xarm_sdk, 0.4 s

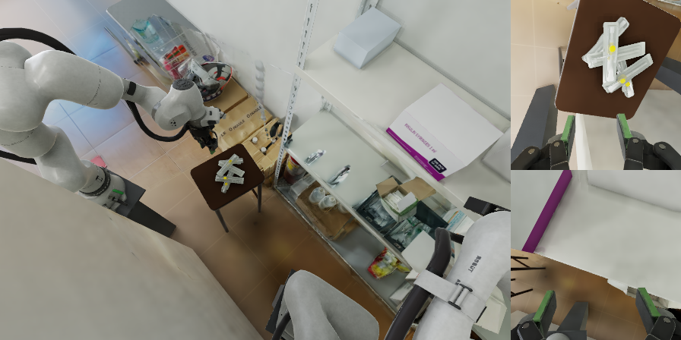R 351 -675 1318, 47 2 -88, 1 -100 -2, 91. L 342 154 895, -13 -17 -98, -16 -97 19, 52. Camera -24 -264 1938, 33 17 -93, 46 -89 0
right.set_servo_cartesian([351.1, -675.2, 1318.2, -178.9, -28.3, 0.2])
right.set_gripper_position(850)
left.set_servo_cartesian([342.5, 154.3, 894.8, 169.2, 5.5, -10.7])
left.set_gripper_position(487)

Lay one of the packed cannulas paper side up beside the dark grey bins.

left.set_servo_cartesian([343.6, 106.8, 851.2, 175.2, 2.5, -9.9])
left.set_gripper_position(489)
